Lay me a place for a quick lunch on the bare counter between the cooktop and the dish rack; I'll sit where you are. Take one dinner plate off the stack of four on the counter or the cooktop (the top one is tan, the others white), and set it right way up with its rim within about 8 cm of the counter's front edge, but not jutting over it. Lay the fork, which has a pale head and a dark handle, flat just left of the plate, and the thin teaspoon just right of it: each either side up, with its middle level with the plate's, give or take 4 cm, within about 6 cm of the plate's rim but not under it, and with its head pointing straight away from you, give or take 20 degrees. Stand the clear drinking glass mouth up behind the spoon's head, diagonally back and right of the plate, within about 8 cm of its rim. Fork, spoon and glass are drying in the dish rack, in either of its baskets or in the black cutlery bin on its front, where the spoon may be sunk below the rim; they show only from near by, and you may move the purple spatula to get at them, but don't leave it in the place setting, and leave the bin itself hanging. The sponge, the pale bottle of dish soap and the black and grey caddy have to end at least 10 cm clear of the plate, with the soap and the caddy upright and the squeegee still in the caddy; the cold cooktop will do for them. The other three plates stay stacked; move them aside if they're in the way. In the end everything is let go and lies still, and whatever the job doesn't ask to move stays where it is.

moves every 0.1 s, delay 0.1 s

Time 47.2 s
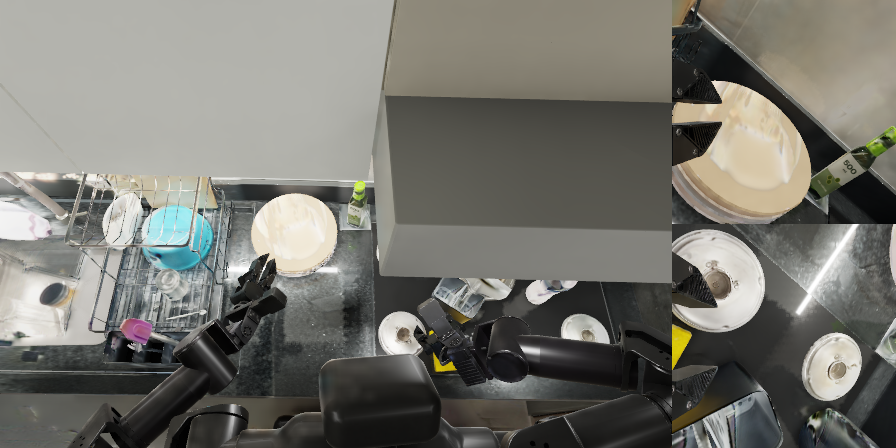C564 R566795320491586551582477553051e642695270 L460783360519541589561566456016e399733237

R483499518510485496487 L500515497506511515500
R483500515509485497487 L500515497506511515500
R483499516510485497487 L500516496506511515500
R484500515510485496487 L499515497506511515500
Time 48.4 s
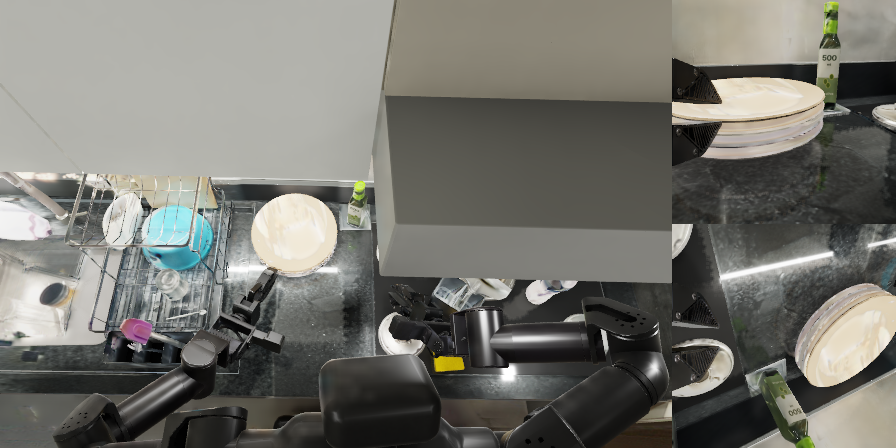C564 R543793342459559569530437572016e634699284 L461799357537534586488594468016e395728244

R485498519511485497500
R486499519511486496500
R484499519511486496500
R484498520511485496500
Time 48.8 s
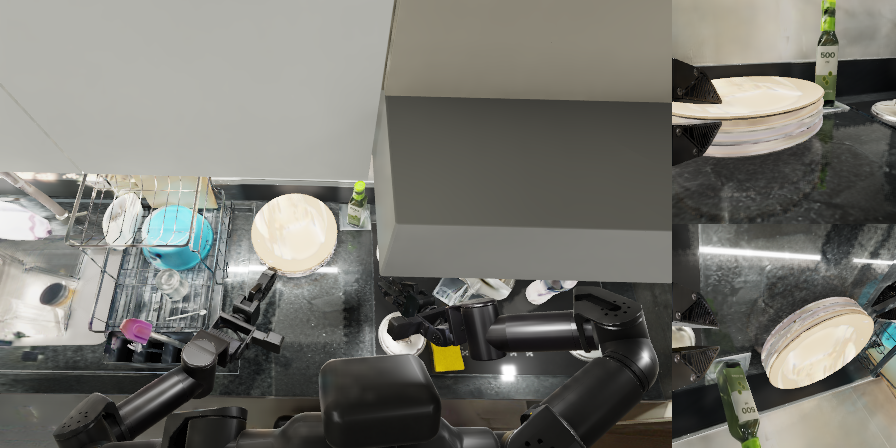C564 R536792350446550567511425565016e630699290 L461799357537534586487594469016e395728244

R485498520510485496500e491503510
R486498521511486497500e491504509
R484498520511486497500
R484499519511485496500
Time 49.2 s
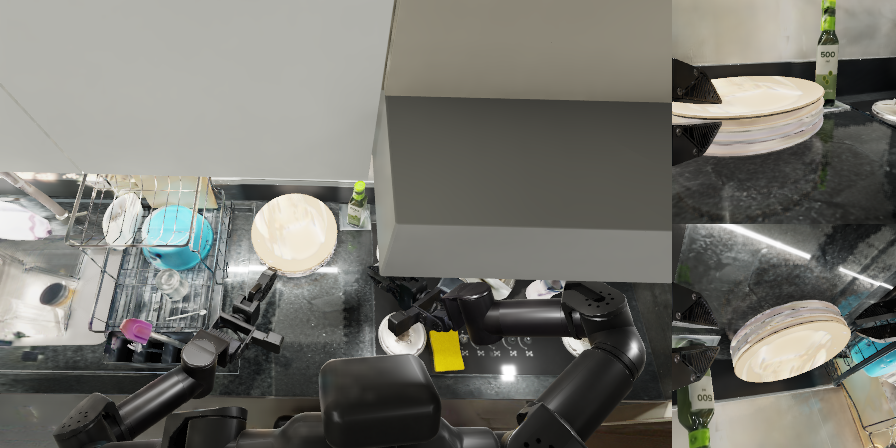C564 R529791357434543561494415553016e626699295 L461800357537534586486594468016e395728244

R484498520511485496500
R485498521511486497500
R484497521511486497500
R485498521511486496500
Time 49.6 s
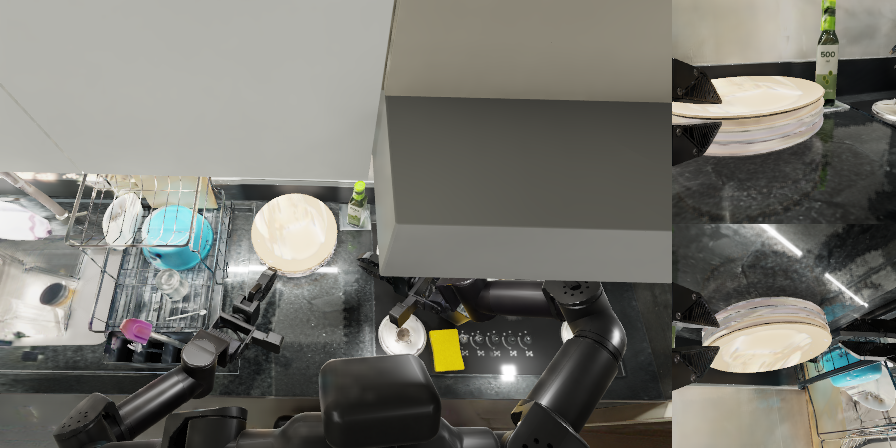C564 R521791364423538551480409536016e618700301 L461800357537534586486594468016e395728244

R482500521511486496500
R481503522511486497500e471512515
R488503513507491498500e482511508
R491508509502498500500
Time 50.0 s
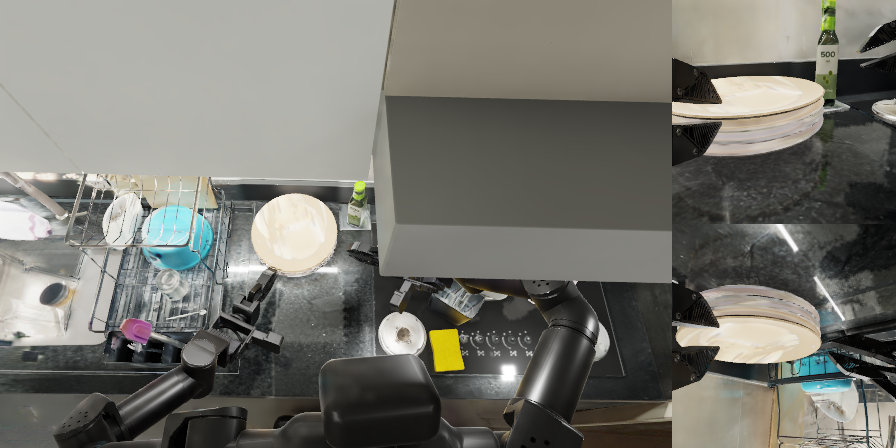C564 R514791371415535540470406517016e608703307 L461800357537534586486594468016e395728244

R490511506501499500500
R488512505
R491509505
R493507504501499501500
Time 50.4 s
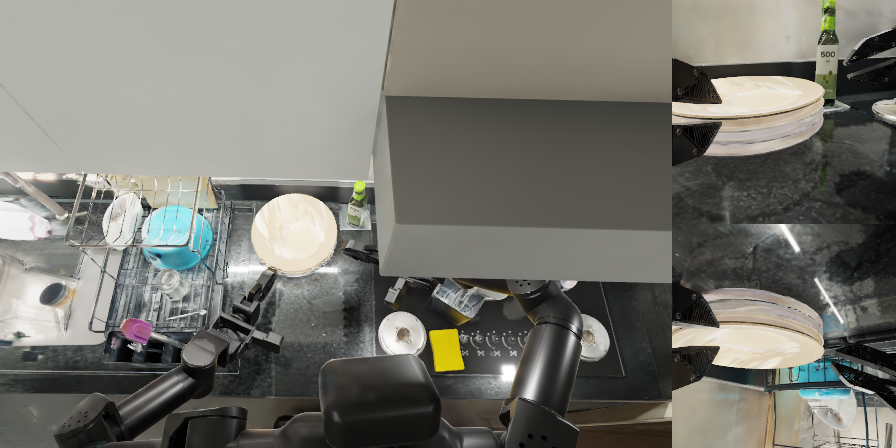C564 R511796373415535539468406515016e602707309 L461800357537534586486594468016e395728244

R494505504
R495505503
R494504503
R495504503500499500500
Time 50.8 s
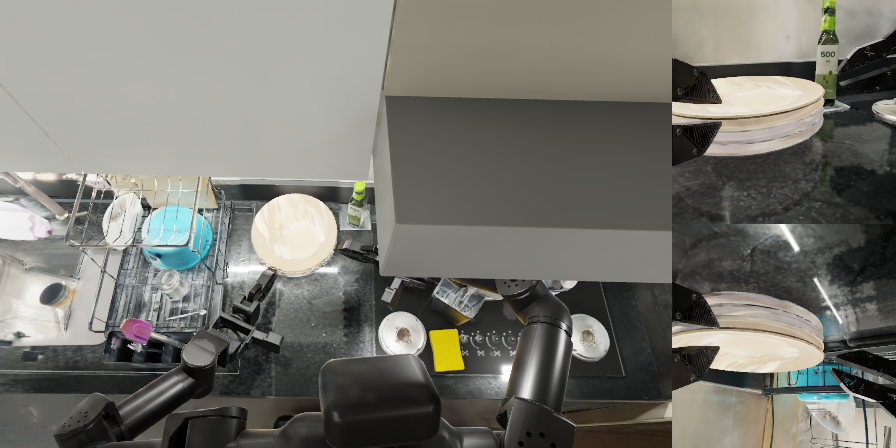C564 R509799374414534538469406514016e599710310 L461800357537534586486594468016e395728244

R495503503
R497501503
R498500501
R499498501
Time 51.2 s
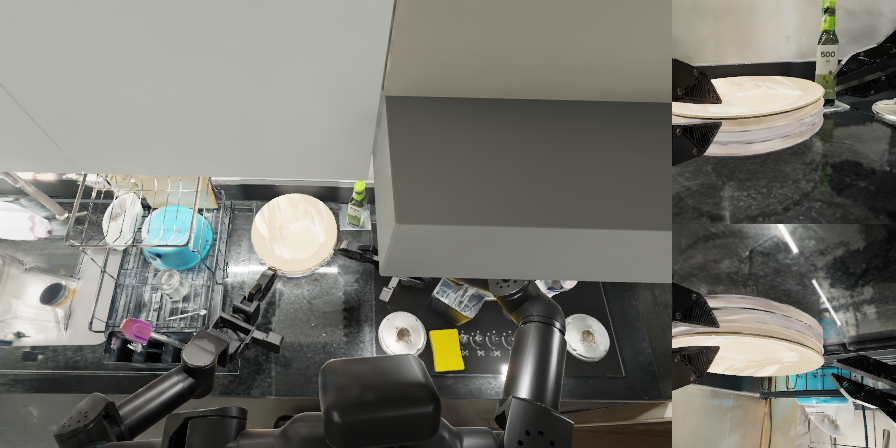C564 R507800375414535537468406514016e596711310 L461800357537534586486594468016e395728244

R499498501
R499498501
R499498501
R499498501
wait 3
R494502504 L501502506
R490504507 L501504512
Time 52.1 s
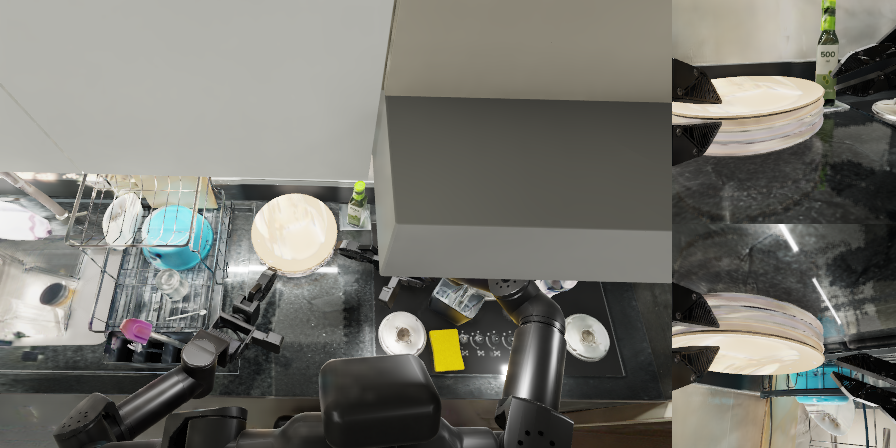C564 R507800376414534538468406514016e596712310 L461800357537535586486594468016e395728244

R491504504 L502502510
R494504502 L504501508
R494504503 L505503507
R493504503 L505502508
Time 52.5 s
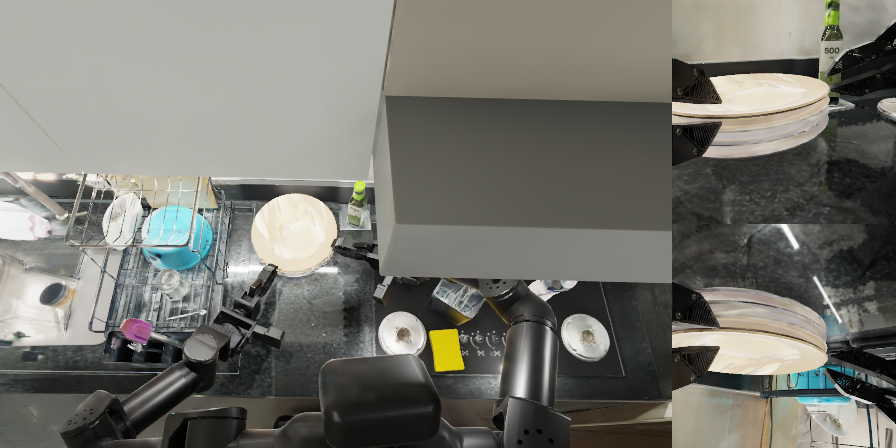C564 R503801377414534538469406514016e592714310 L461801361537535586486594468016e397730246

R495503502 L503501505
R496503501 L504500505
R495503502 L504502505
R494503502 L505502506
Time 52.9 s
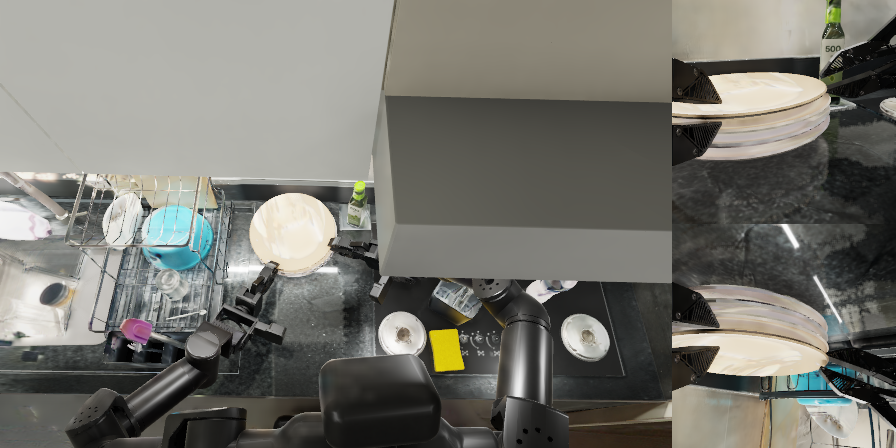C564 R501802378414534538469406514016e589715310 L462802363537535586486594468016e398732247

R494503502 L504502506
R497502501500500500483e500506497 L503501503500500499484
R499502499500500500483e502505497 L502501500500500499484
R500501500500501500490 L503500499500500499491
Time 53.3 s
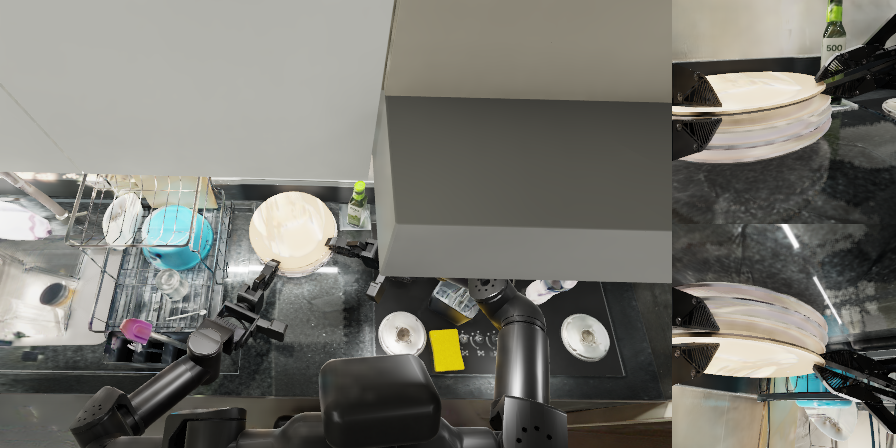C564 R500803379414534537468406513008e587717310 L463803365537534586486594469008e399734248

R500500501500500500495 L503500500500500500495
R500500501500500500495 L503499500500500500495
R500500500500500500495 L503499499500500500495
L502499499
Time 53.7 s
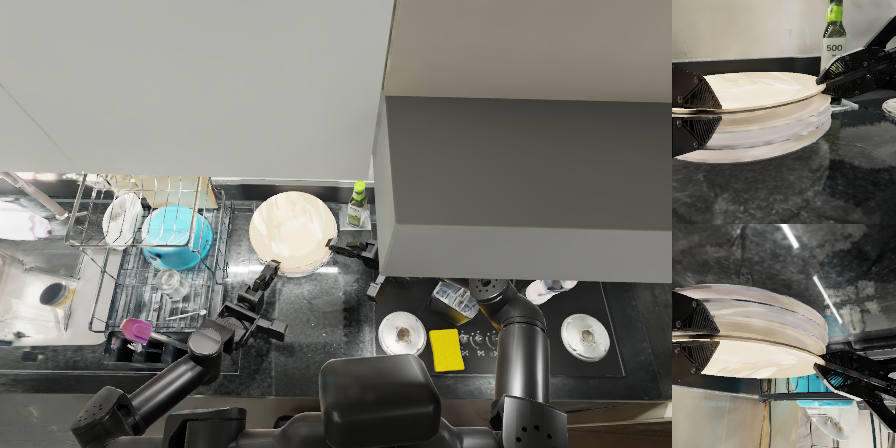C564 R500803379414534538469406514006e588718310 L463803365537534586486594468006e400734248

L502500499
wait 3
R500492498 L501492498
R499485496 L501484496
R498479496 L500479496
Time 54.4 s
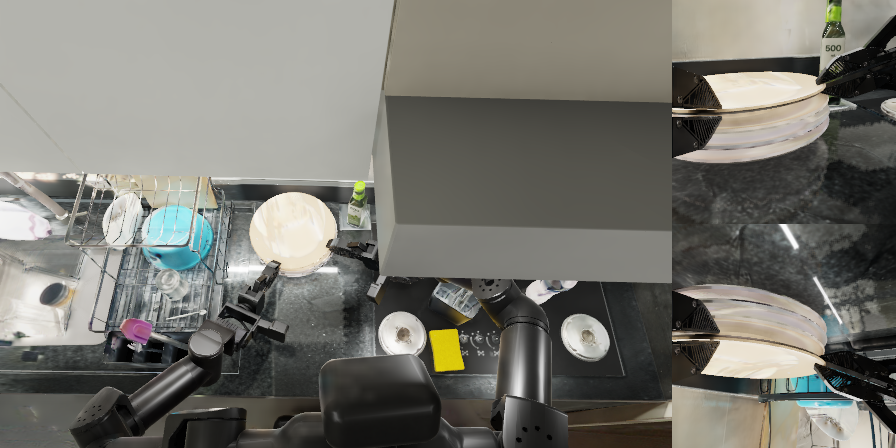C564 R500802378414535538468406514006e590716310 L463801364537535586486594468006e399733247

R498478496 L500478496
R499486498 L501486498
R499493500 L501494500
R499498500
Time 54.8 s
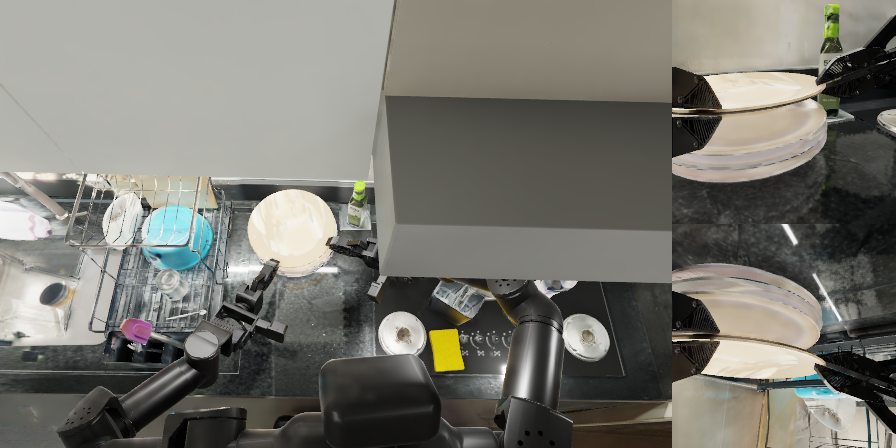C564 R500796377414534538468406514006e595711311 L463796363537535586486594468006e396729246

R499498500
R499498500
R499498500
R499498500
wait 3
R501499485 L502499485
R504499470 L505499470
R504501471 L505501471
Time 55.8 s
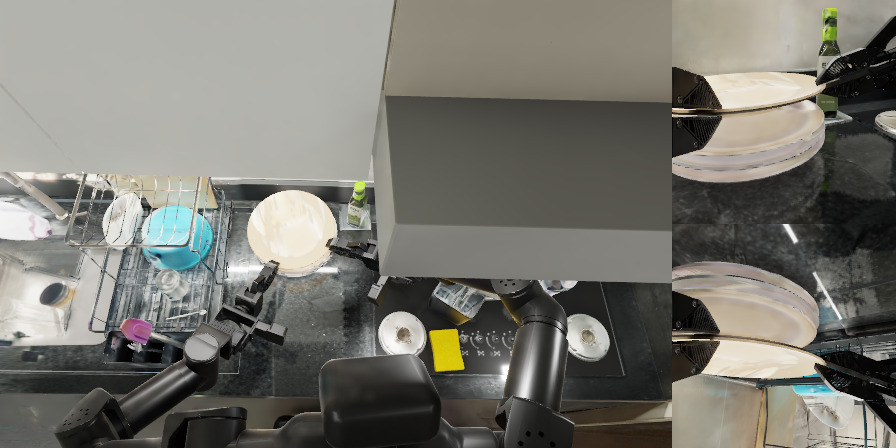C564 R500795374414534538469406513006e597710310 L463794359537534587486594469006e395728245

R504502470 L505502470
R505500466 L506500466
R505502470 L506502470
R504502470e520502488 L505502470
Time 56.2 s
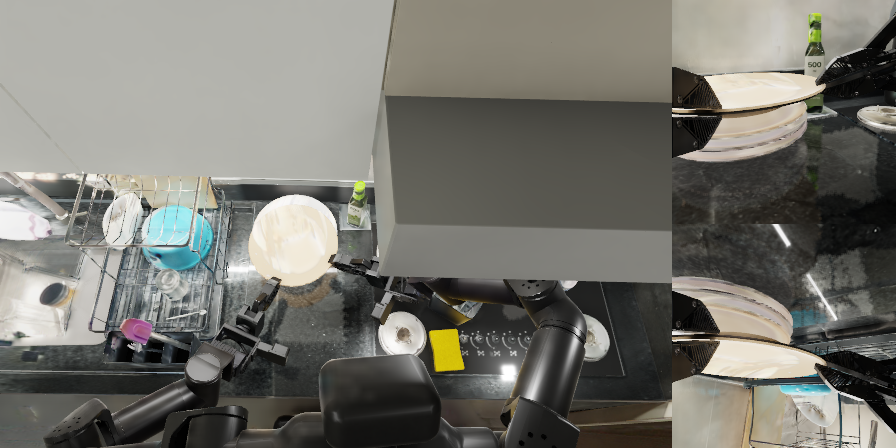C564 R502795362414534538469406513006e606708307 L465794348537534587486594469006e393724240

R504500466e522503486 L505500466
R504502469 L505502470
R505502469 L505503469
R505501465 L505501465
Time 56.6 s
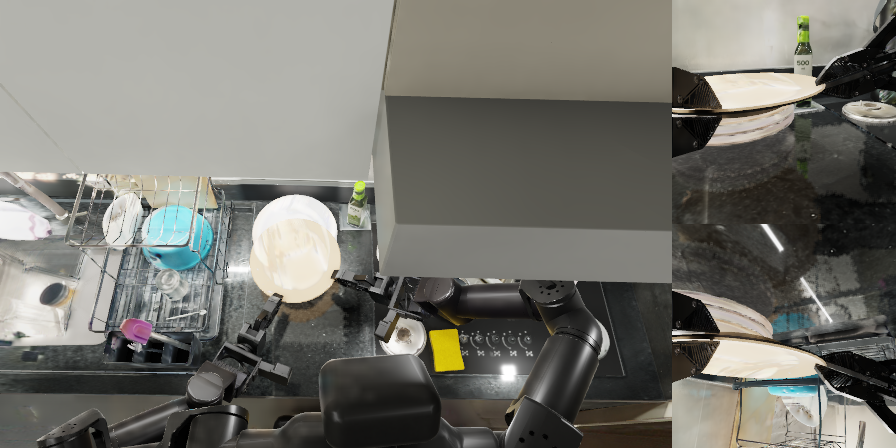C564 R504794351414534538469406513006e613708303 L467794336537534587486594469006e391720237

R504503469 L505503470
R504503469 L505503469
R505501465 L505501465
R505503468 L505503469
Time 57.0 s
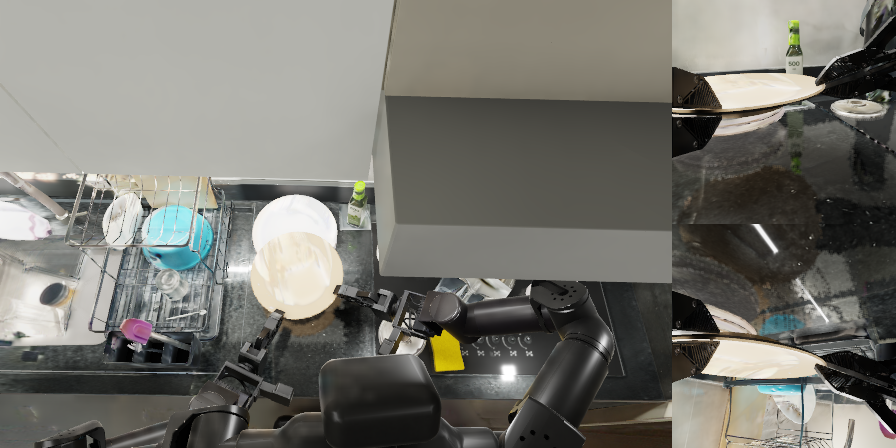C564 R506794339414534538469406513006e618708299 L469793325537533587486594470006e390718234

R504504468e513508485 L505505469
R504504465e513510483 L505504466
R504506469 L505506470
R504508469 L505508470
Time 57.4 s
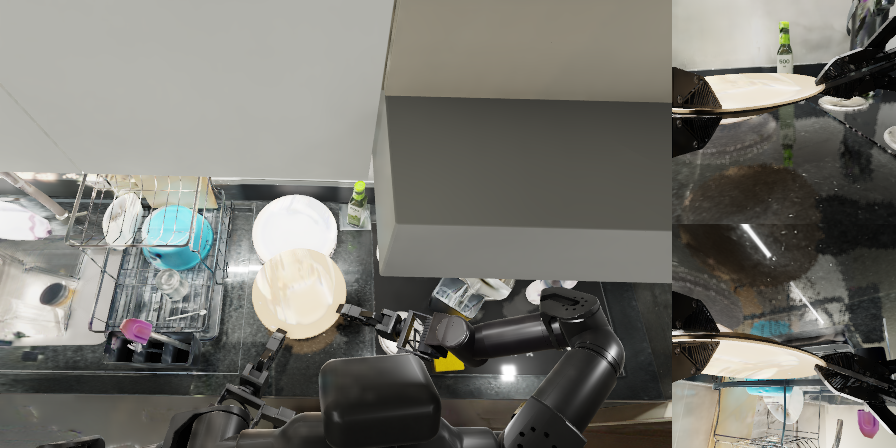C564 R508795327414534538469406513006e623710294 L471794312537534587486594469006e390717230

R505508466 L505509466
R505510469 L505510470
R504512469 L505512470
R504513467 L505513468
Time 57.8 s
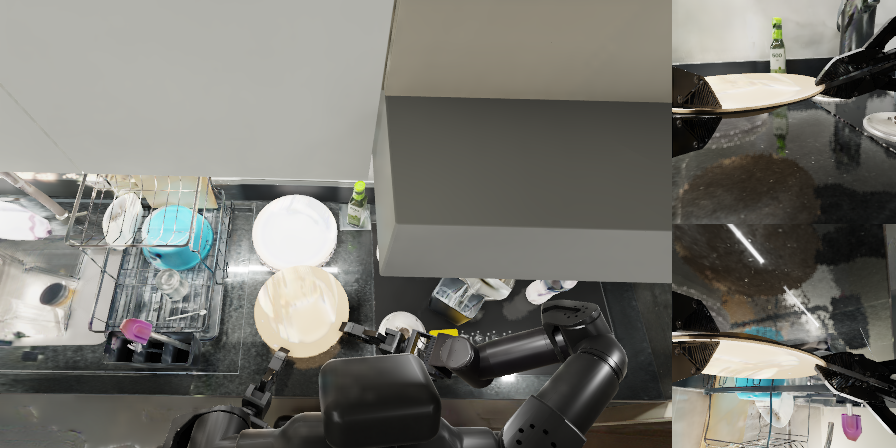C564 R509797316414534538469406513006e625713290 L473797301537534587486594469006e392718226

R504514470 L505514471
R504515472 L504516473
R504516473e501516488 L504516474
R503516476e501514489 L504516477
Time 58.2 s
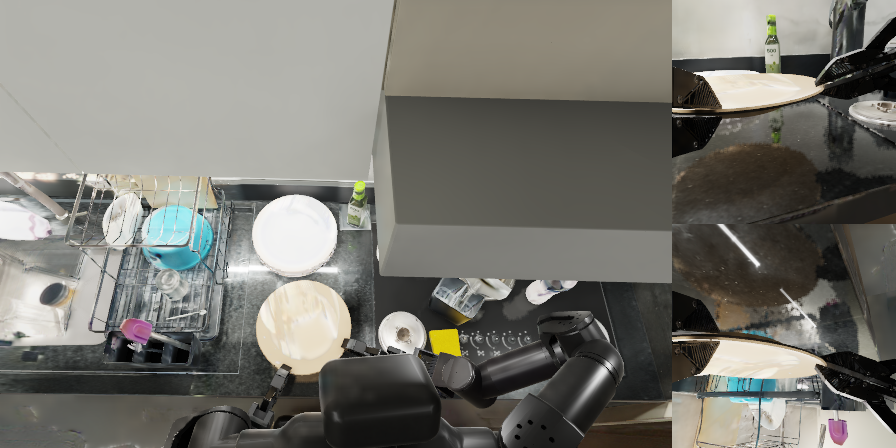C564 R511802306414534538469406513006e625717287 L474802291537534587486594469006e394721221

R502515485 L502515486
R501515491 L501515492
R500516494 L500516496
R500514497 L500515498
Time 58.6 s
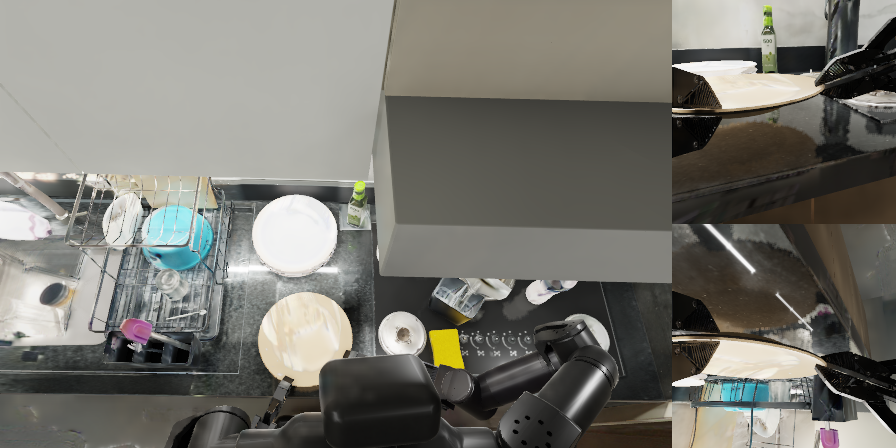C564 R512808300414534538469406514006e624722285 L475807286537534586486594468006e397724218

R500512498 L500512500
R499507499 L500507500
R499506499 L499506500
R499507499 L500508500
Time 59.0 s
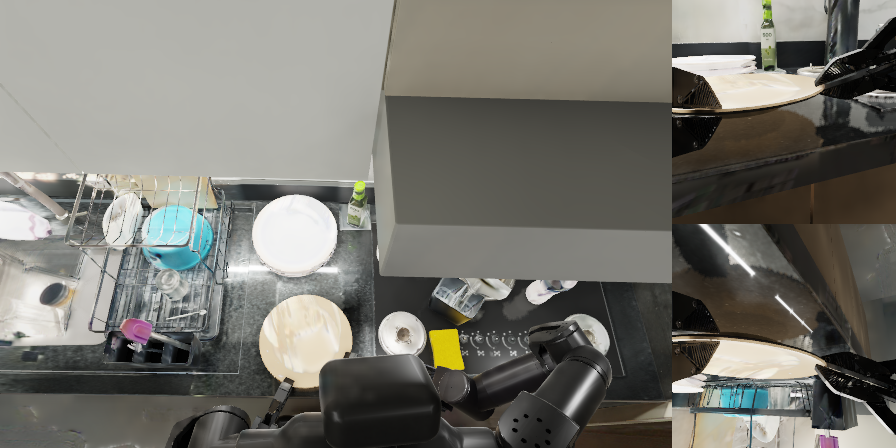C564 R512812300414534538469406514006e623724285 L475811285537535586486594468006e399726218

R500508498 L500509500
R500508499 L500508500
R499507499 L500507500
R499504499 L500505500
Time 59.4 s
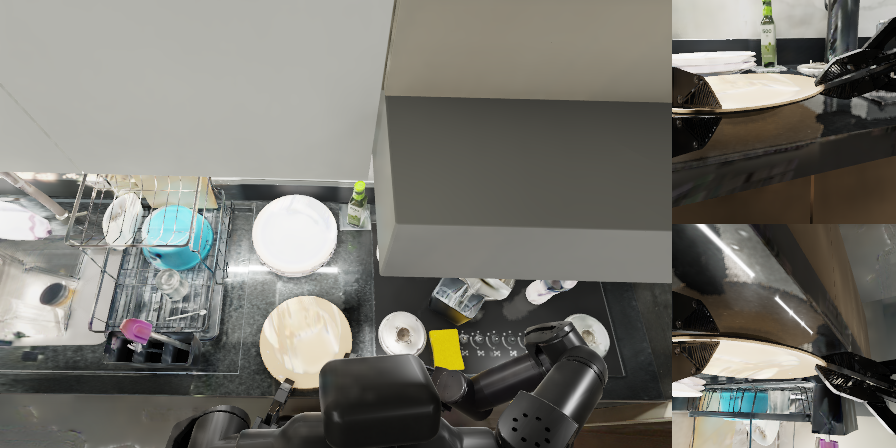C564 R512814300414534538469406514006e621726285 L475814286537534586486594469006e400727217

R500503498 L500503499
R500502497 L500502499
R500502497 L500502499
R500502497 L500502499
R500502497 L500502499
R500502497 L500502499
R500502497 L500502499
R500502497500500500514 L500502499499500500514
R500502497500500500513 L500502499499500500513
